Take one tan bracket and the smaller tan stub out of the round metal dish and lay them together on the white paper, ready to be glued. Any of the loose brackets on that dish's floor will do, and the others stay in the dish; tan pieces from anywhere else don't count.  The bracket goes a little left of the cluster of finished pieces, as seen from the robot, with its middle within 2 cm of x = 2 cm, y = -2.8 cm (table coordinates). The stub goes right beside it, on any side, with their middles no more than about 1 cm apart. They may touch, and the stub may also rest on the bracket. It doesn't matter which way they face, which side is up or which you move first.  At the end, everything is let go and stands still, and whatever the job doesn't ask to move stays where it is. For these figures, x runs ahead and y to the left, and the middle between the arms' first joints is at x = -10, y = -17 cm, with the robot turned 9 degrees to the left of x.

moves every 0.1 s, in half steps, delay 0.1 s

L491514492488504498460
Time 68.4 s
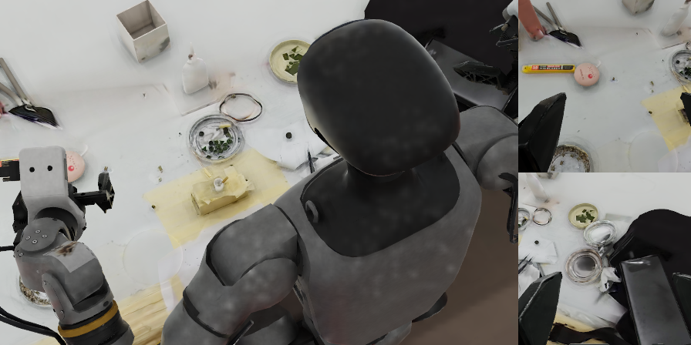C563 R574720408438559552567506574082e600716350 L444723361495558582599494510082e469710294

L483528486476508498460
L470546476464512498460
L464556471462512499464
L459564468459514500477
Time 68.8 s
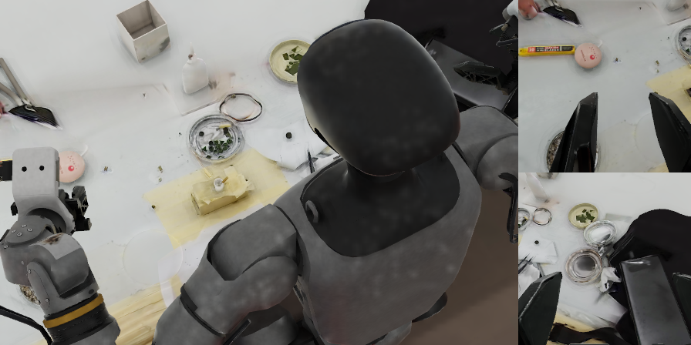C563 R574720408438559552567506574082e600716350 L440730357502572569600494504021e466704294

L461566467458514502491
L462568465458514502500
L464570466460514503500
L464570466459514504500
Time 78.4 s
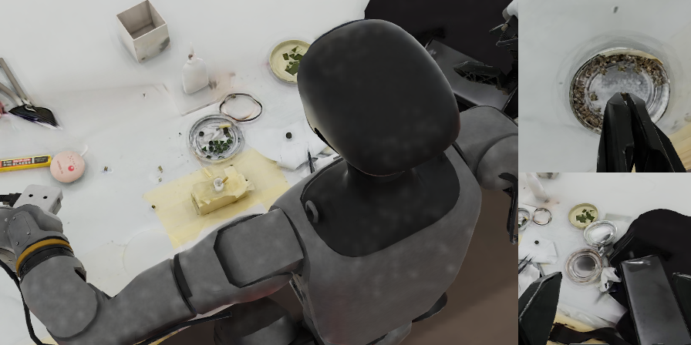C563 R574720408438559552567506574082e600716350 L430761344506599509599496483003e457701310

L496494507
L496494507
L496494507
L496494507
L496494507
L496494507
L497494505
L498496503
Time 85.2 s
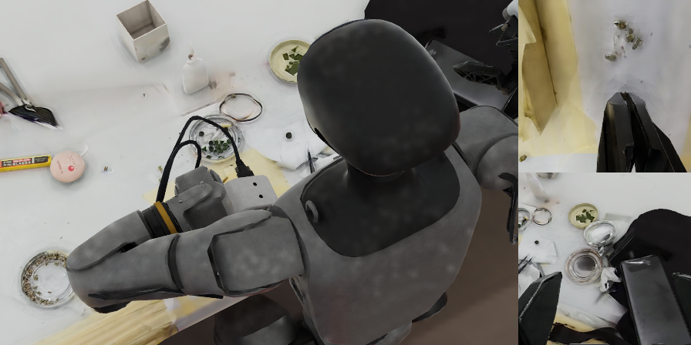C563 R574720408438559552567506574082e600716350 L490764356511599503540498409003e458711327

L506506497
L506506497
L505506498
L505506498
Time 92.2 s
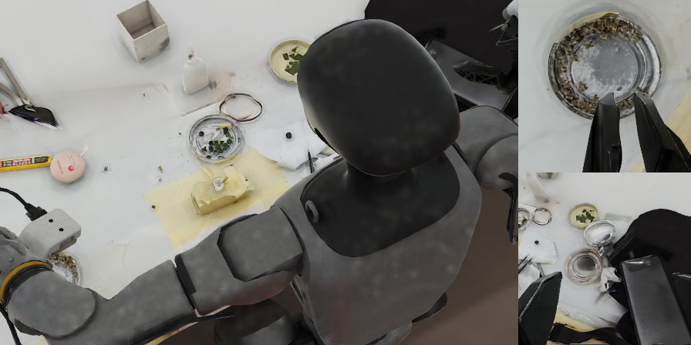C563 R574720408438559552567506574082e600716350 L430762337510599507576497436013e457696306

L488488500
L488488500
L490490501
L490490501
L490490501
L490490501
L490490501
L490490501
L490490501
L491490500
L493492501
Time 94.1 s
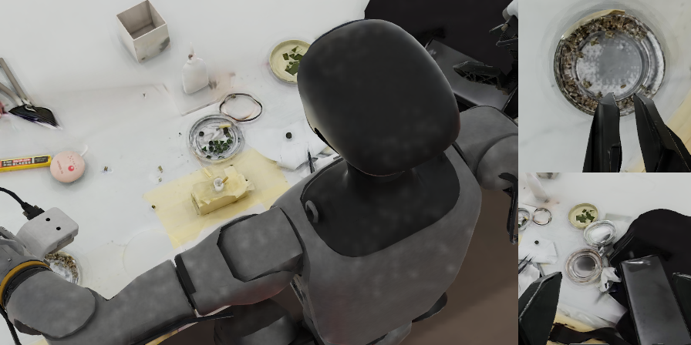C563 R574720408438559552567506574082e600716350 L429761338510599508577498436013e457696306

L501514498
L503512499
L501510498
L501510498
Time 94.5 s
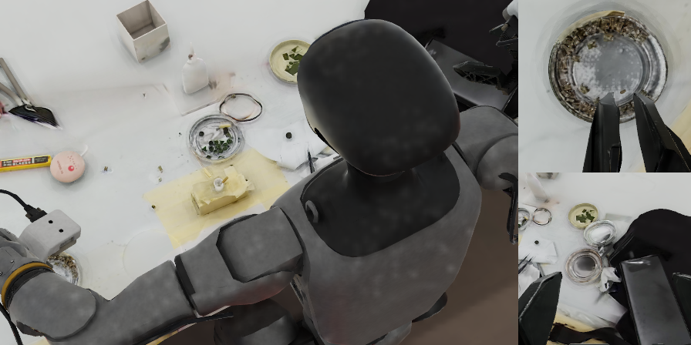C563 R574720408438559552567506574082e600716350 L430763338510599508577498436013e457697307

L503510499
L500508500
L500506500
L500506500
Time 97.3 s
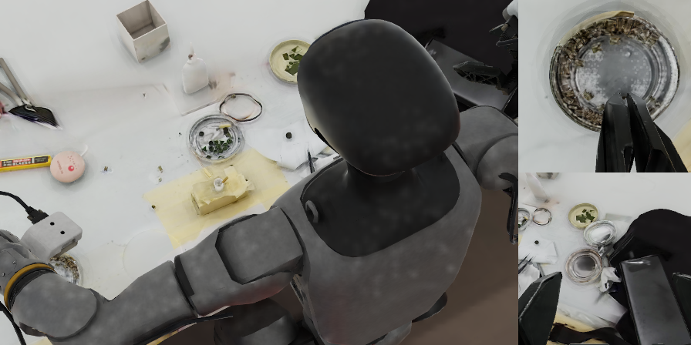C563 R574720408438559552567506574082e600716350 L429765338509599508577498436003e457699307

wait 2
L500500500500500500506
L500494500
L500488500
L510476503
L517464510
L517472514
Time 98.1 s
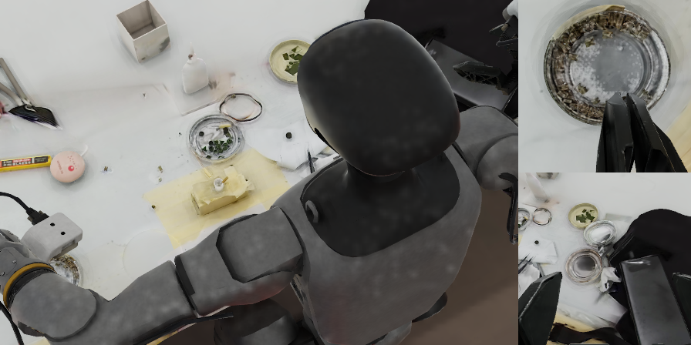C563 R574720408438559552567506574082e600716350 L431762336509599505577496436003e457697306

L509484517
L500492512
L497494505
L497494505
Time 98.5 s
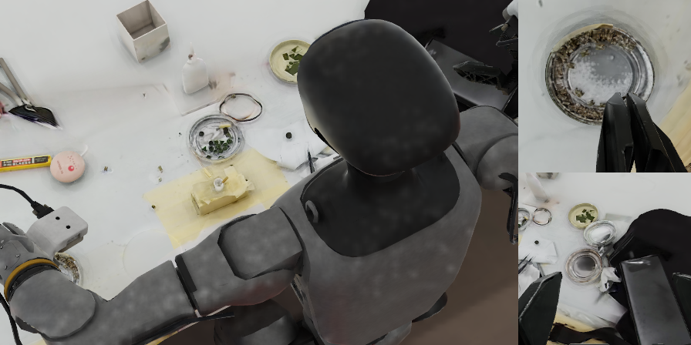C563 R574720408438559552567506574082e600716350 L432761338510599507577497436003e457694305

L497494505
L497494505
L497494505
L497494505
L498496503
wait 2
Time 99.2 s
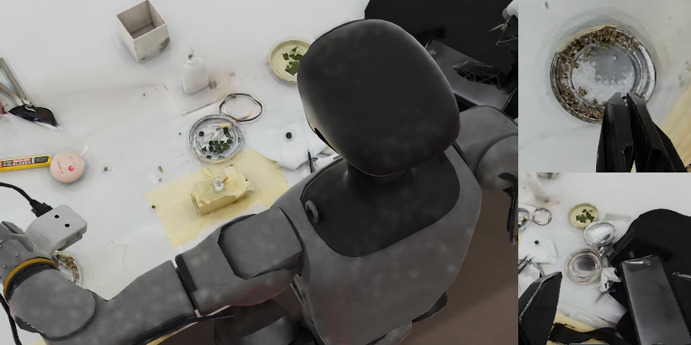C563 R574720408438559552567506574082e600716350 L432761338509599507577498436003e457693305

hold
L518492508502506501500
L537484516502510501500
L560482524500514500500
L574482532501516498500
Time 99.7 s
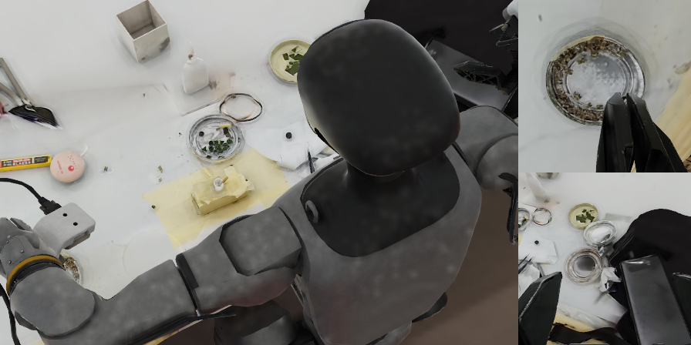C563 R574720408438559552567506574082e600716350 L437758340508599507574498433003e457690305

L564488525501514498500
L565492523503512499500
L571494524503514499500
L564494520501512498500
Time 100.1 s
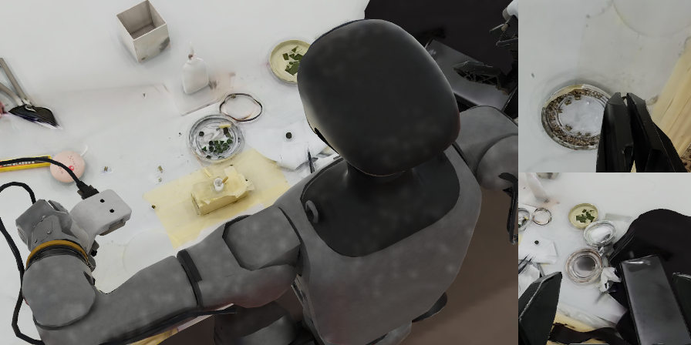C563 R574720408438559552567506574082e600716350 L448756344509599507568499426003e458686305

L565496518500512500500
L569500520500514500500
L564502517500514500500
L563508510497514501500
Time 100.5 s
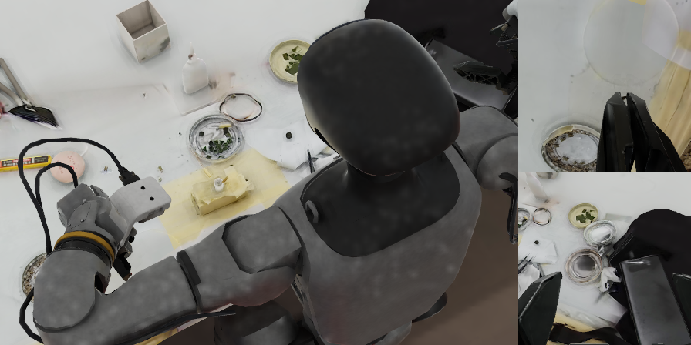C563 R574720408438559552567506574082e600716350 L460755349511599508562500421003e457689306

L569510509496514503500
L561510509497512501500
L562514505495514502500
L568520506495514502500
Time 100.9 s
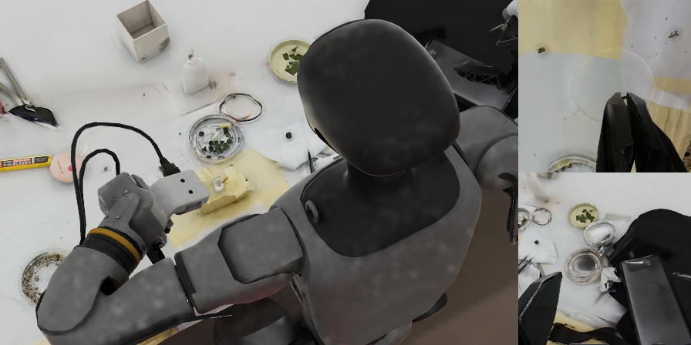C563 R574720408438559552567506574082e600716350 L471756352511599507556499417003e456698310

L564518508497514501500
L553522500496512503500
L544524499497510501500
L544522504498512499500
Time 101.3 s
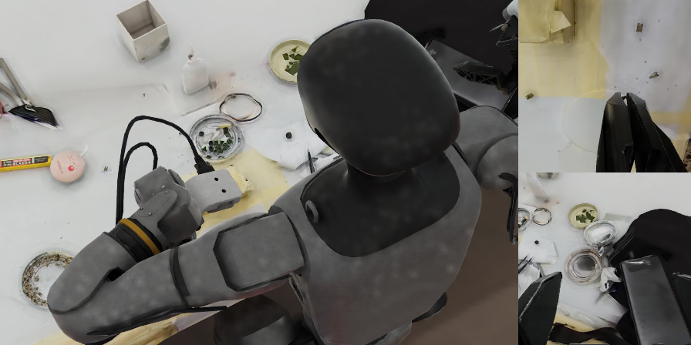C563 R574720408438559552567506574082e600716350 L481759354511599505550499413003e456705316

L536518502498510499500
L530514503500508500500
L524512502500506500500
L520510505502508501500
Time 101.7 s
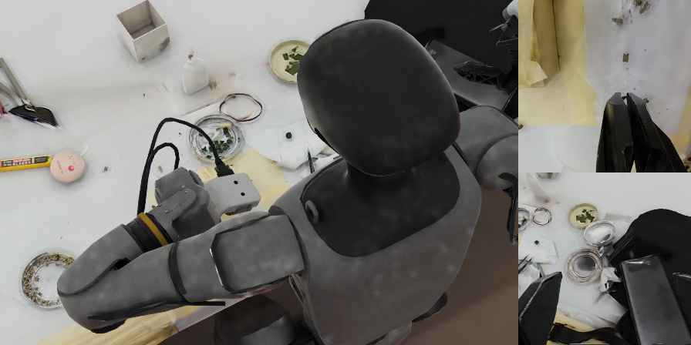C563 R574720408438559552567506574082e600716350 L485762354511599503547497412003e457709321

L519510504502508501500
L520512505503508499500
L520512505503508499500
L518512505503508499500
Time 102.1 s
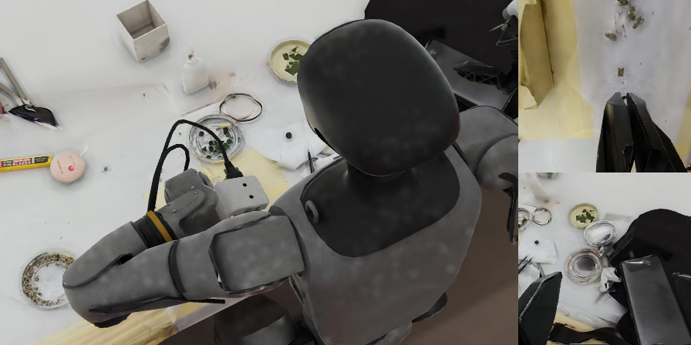C563 R574720408438559552567506574082e600716350 L487763354511599503544498410003e458711323

L513506505500508500500
L509502505
L509500505
L509502500
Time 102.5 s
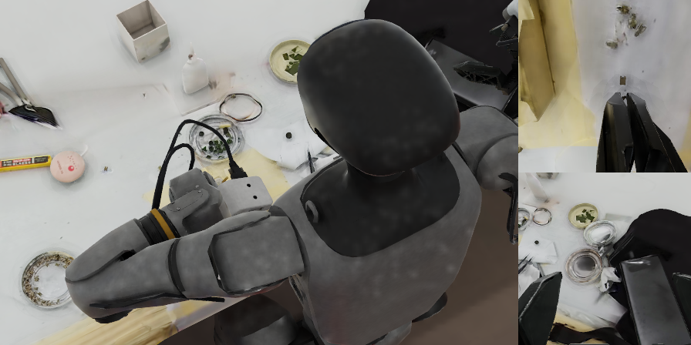C563 R574720408438559552567506574082e600716350 L488764355510599503543498410003e458711324

L508502502
L510500503
L508500502
L508500502
L510500503
L508500502
L508500502
L508500502
L508500502
L508500502
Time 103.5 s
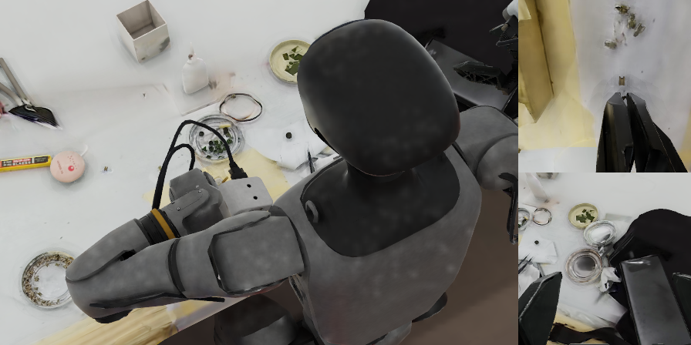C563 R574720408438559552567506574082e600716350 L488764355510599503543498410003e458712324

L508500502
L506500501
L504498500
L503498502
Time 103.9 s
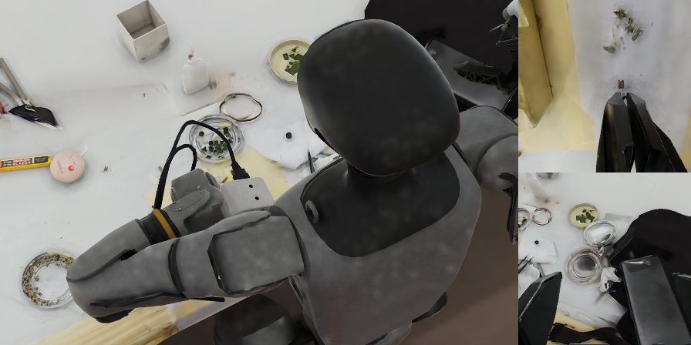C563 R574720408438559552567506574082e600716350 L488765355511599503542498409003e458712324

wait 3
L502500501
L501502503
L501504503
L501504503
L499504502
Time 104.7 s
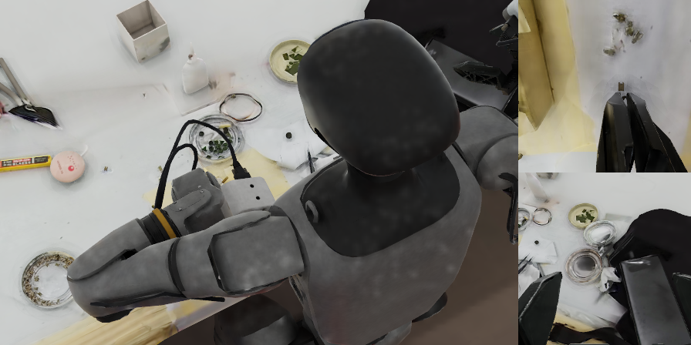C563 R574720408438559552567506574082e600716350 L489765355511599503541498409003e458712325

L500504500
L500506500
L500506500
L500504500
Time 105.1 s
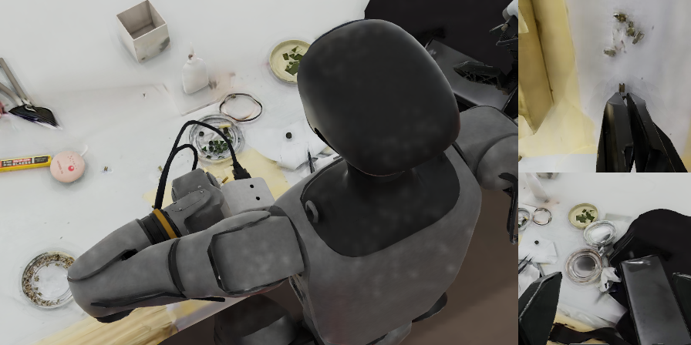C563 R574720408438559552567506574082e600716350 L489765355511599503541498409003e459712324

L500504500
L500504500
L500504500
L502504501e505510491
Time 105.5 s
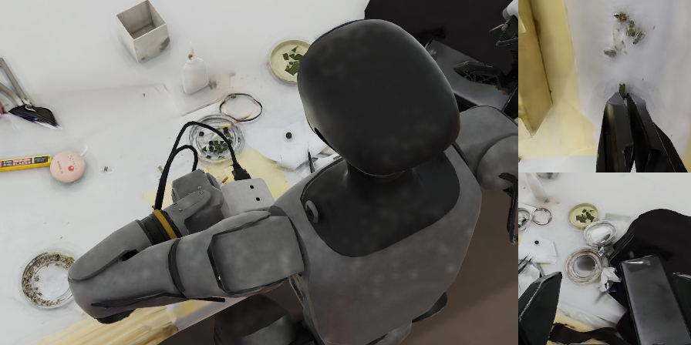C563 R574720408438559552567506574082e600716350 L489766355511599503541498409003e459713324

L502506501e506512490
L500500500
L500500500
hold
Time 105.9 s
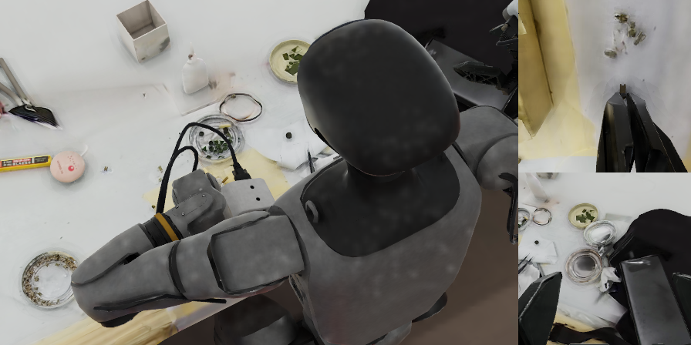C563 R574720408438559552567506574082e600716350 L489766355511599503541498409003e459714324

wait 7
L500500500500500500514
L500500500500500500508
hold
hold
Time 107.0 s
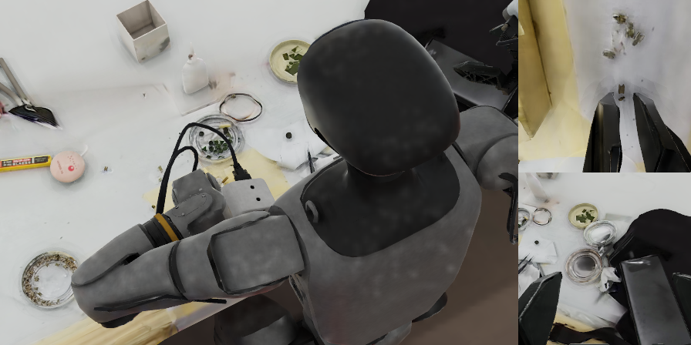C563 R574720408438559552567506574082e600716350 L489766355511599503541498409012e459714323

hold
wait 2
L498488499
L498476499
L490456497
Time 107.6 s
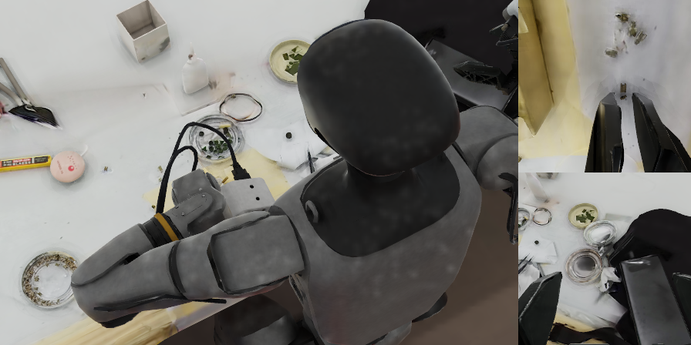C563 R574720408438559552567506574082e600716350 L488764356511599503541498409011e459712323

L482444492
L476444489
L479448488
L490468494
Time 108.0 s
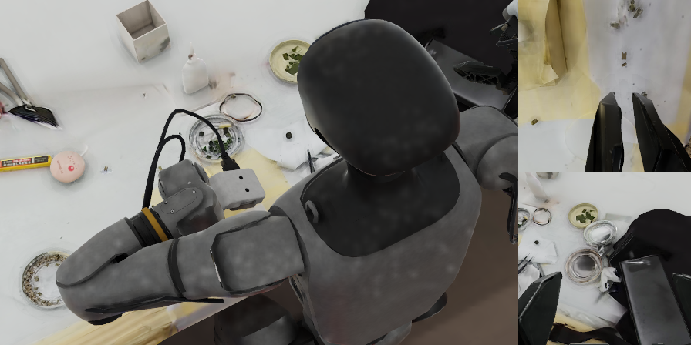C563 R574720408438559552567506574082e600716350 L484755354510599503542498409011e456707322

L498484499
L500492504
L501496503
hold
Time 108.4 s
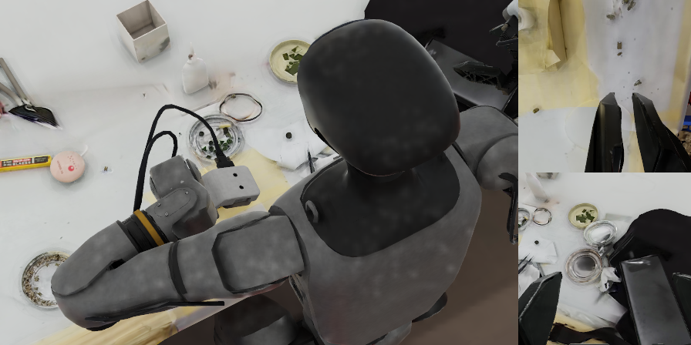C563 R574720408438559552567506574082e600716350 L484754354511599503542498409011e456706320

hold
hold
hold
hold
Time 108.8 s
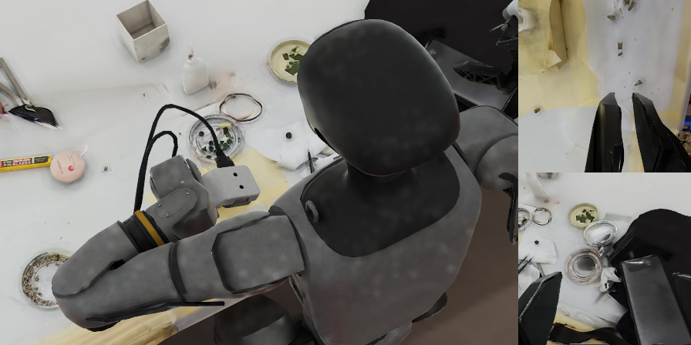C563 R574720408438559552567506574082e600716350 L484753354511599503542498409011e456706320

hold
hold
hold
hold
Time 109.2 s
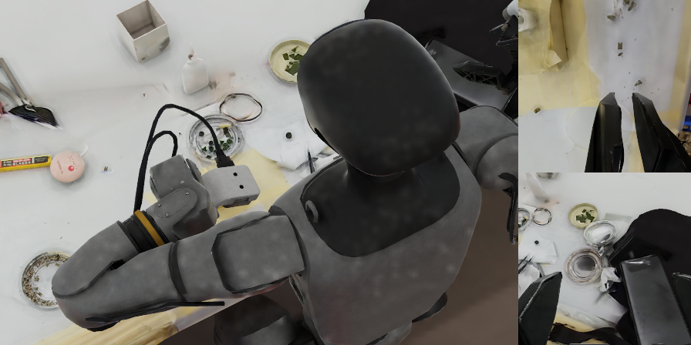C563 R574720408438559552567506574082e600716350 L484753354511599503542498409011e456706320

hold
hold
hold
hold
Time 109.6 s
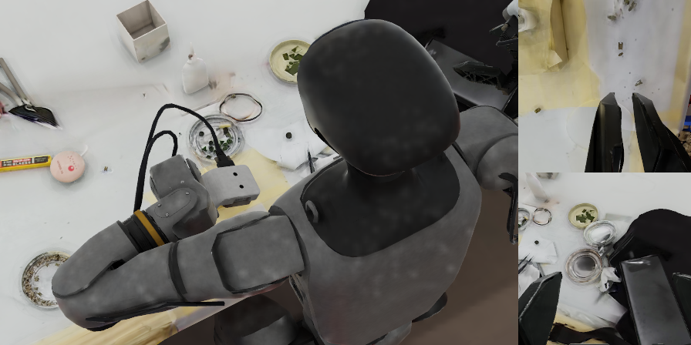C563 R574720408438559552567506574082e600716350 L484753354511599503542498409011e456706320

hold
hold
hold
hold
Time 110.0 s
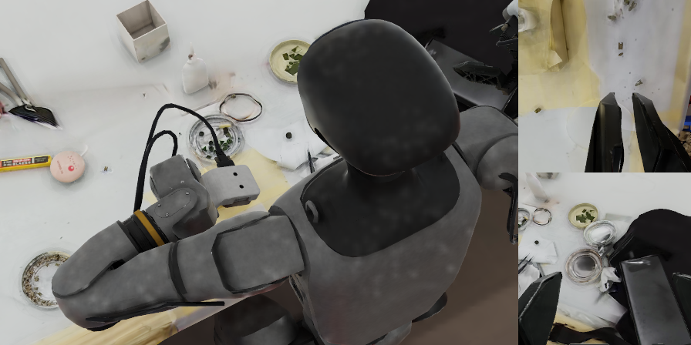C563 R574720408438559552567506574082e600716350 L484753354511599503542498409011e456706320

done
